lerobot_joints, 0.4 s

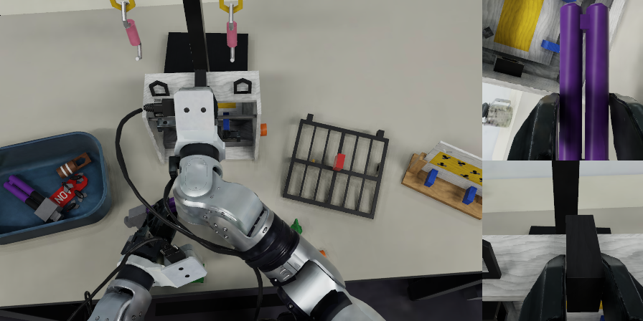R joints -55 10 27 10 35 36 -62, 411 40 183, 98 -2 -22, -2 -100 0, 16. L joints -9 59 -50 -38 18 36 19, 274 100 79, 90 -34 -26, -36 -29 -89, 26. Camera 64 3 709, 41 -2 -91, -6 -100 0
{"right_j1.pos": -55.4, "right_j2.pos": 9.5, "right_j3.pos": 27.2, "right_j4.pos": 10.3, "right_j5.pos": 34.7, "right_j6.pos": 36.3, "right_j7.pos": -61.7, "right_grip.pos": 20, "left_j1.pos": -8.7, "left_j2.pos": 59.3, "left_j3.pos": -50.2, "left_j4.pos": -37.5, "left_j5.pos": 17.6, "left_j6.pos": 35.8, "left_j7.pos": 18.9, "left_grip.pos": 32}

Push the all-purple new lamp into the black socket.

{"right_j1.pos": -55.4, "right_j2.pos": 9.5, "right_j3.pos": 27.2, "right_j4.pos": 10.3, "right_j5.pos": 34.7, "right_j6.pos": 36.3, "right_j7.pos": -61.7, "right_grip.pos": 0, "left_j1.pos": -25.2, "left_j2.pos": 47.7, "left_j3.pos": -62.2, "left_j4.pos": -21.5, "left_j5.pos": 34.0, "left_j6.pos": 37.0, "left_j7.pos": 18.2, "left_grip.pos": 15}
